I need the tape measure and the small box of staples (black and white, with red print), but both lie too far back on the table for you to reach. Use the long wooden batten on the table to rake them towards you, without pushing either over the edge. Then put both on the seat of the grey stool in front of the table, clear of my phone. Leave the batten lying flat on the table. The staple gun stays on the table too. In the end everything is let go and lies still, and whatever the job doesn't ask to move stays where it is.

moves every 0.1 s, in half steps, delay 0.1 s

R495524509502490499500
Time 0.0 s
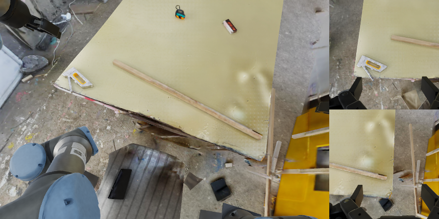C564 R640625314513589544596500473087 L420625378515589543595499470088

R491546514506480500500
R482588526511462500500
R477608535515452500500
R472636543516440502500
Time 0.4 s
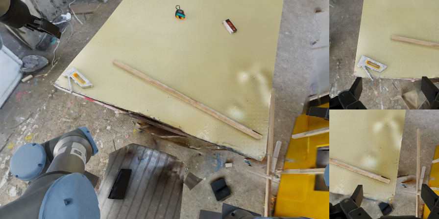C564 R638638318503586551600501492087 L420625378515589543595499470088

R471642546517438504500
R471648546517436506500
R468648545518436508500
R468648545517434510500
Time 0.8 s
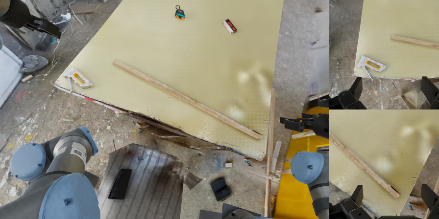C564 R632664326479580557595503532087 L420625378515589543595499470088

R468650543515434511500
R468648545513434512500
R468648543511436513500
R473634541510440513500
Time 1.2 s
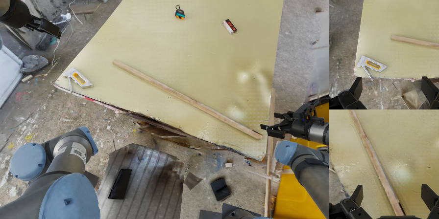C564 R626691334451572548573505568087 L420625378515589543595499470088

R475622536510446513500
R483590528506460510500
R487566520505472507500
R496530510501486504500
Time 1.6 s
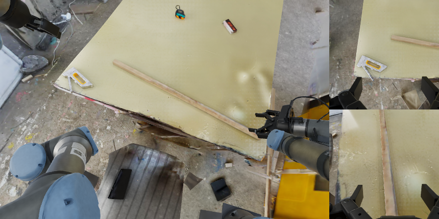C564 R622709339434567535551506586087 L420625378515589543595499470088

R497512503501494502500
hold
hold
hold
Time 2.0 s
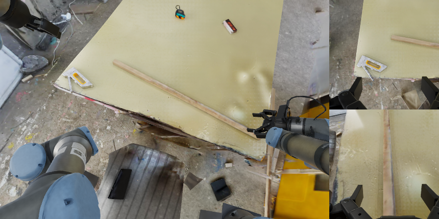C564 R622710340433566534549506587087 L420625378515589543595499470088

R488514507500500500477
R477526511500500500477
R457548517500500500477
R450556520500500500493
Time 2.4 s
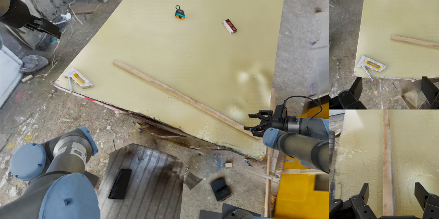C564 R619714342433566534549505587064 L420625378515589543595499470088

R448558521
R454552520
R465538516
R471530514
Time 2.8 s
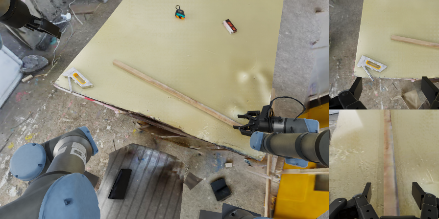C564 R610723345433566534549505587064 L420625378515589543595499470088

R480522510
R482520509
R490512506500502500460
R495506504500500500460
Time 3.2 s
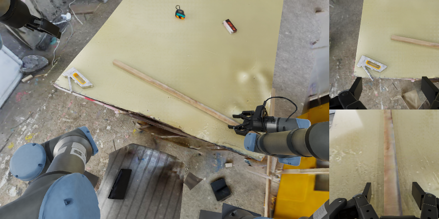C564 R607727347433566534549505587064 L420625378515589543595499470088

R500502500500500500460
R499502498500500500460
R500500500500500500468
R500502500500500500475
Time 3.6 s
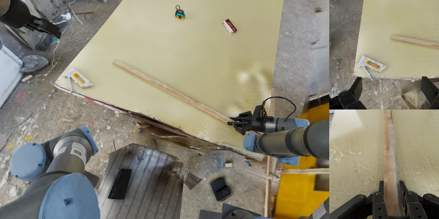C564 R606727347433566534550505587025 L420625378515589543595499470088

R500502500500500500475
R501500502500500500475
hold
hold
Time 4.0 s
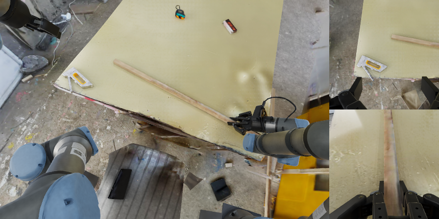C564 R606727347433566534549506587025 L420625378515589543595499470088

hold
hold
R500482500506502510490
R499462503513502521490
R499432503521502537490
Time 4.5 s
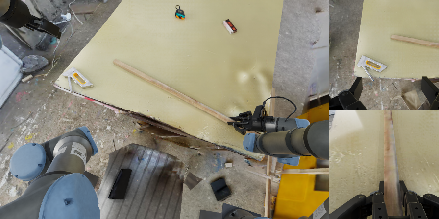C564 R606724347430561537550505587025 L420625378515589543595499470088

R499416503523502542490
R503398503520502533490
R504392505510502520490
R510384513504502505490
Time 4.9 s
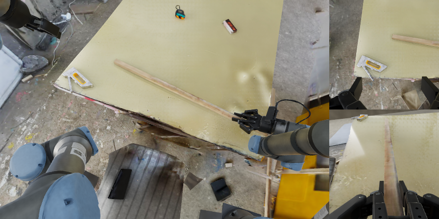C564 R606707348420541543549505587025 L420625378515589543595499470088

R512384519
R527398541502506499490
R540418557500510500490
R552450572500514500490
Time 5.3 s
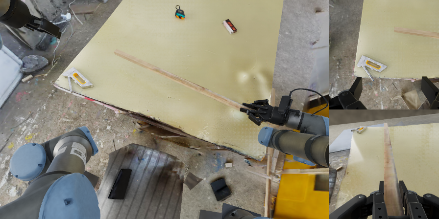C564 R611689354421540546552505585025 L420625378515589543595499470088

R552470572500516500490
R556492575502516499490
R556500577500516500490
R557506578499516498490
